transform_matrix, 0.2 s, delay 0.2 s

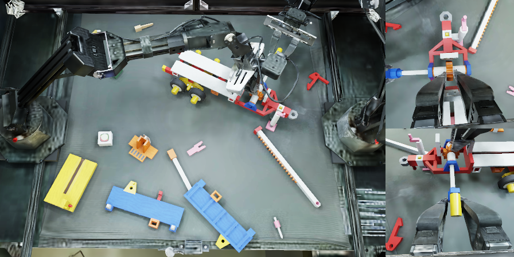R 196 -229 80, -75 41 -52, 47 88 2, 17. L 92 -164 104, -23 -45 -87, -89 46 -1, 11. Camera -362 5 993, 35 0 -93, 1 -100 0
right matrix: -0.466 0.465 -0.753 0.196 0.222 0.885 0.409 -0.229 0.856 0.024 -0.516 0.080; gripper: 0.017
left matrix: -0.399 -0.889 -0.226 0.092 -0.768 0.459 -0.448 -0.164 0.501 -0.005 -0.865 0.104; gripper: 0.011

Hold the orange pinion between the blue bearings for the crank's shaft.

right matrix: -0.460 0.463 -0.758 0.183 0.229 0.886 0.403 -0.222 0.858 0.012 -0.513 0.080; gripper: 0.000
left matrix: -0.399 -0.889 -0.226 0.090 -0.768 0.459 -0.448 -0.164 0.501 -0.005 -0.865 0.103; gripper: 0.000
